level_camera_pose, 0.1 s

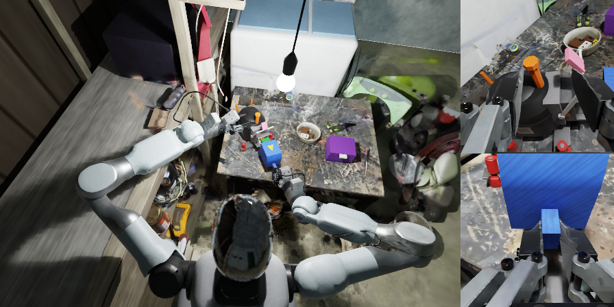R 204 1108 601, -26 43 87, 96 0 29, 14. L 63 905 728, 72 41 56, 48 28 -83, 41. Camera 1188, -1 85 52, 100 1 0
R551777400474543587596500529014 L516726432572541556548528417041

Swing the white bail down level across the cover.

R548777403475544586596500528000 L517728434575541553545528415000
